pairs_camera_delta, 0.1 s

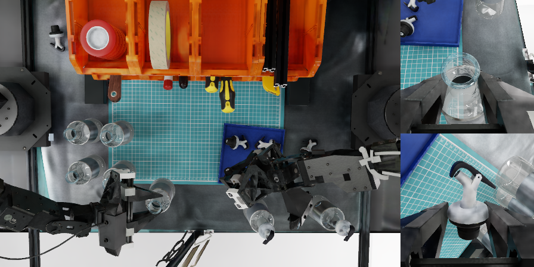R 68 95 747, -59 17 79, -57 61 -56, 31. L -90 148 711, 84 -1 54, -4 100 9, 25. Camera 866, 0 7 -100

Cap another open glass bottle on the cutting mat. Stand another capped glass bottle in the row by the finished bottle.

R: position x=+0 y=-3 z=+0 rotation rx=-3.4 ry=-1.8 rz=+3.8 grip=-11 | L: position x=+20 y=-20 z=-1 rotation rx=-0.6 ry=+0.0 rz=-0.5 grip=-13
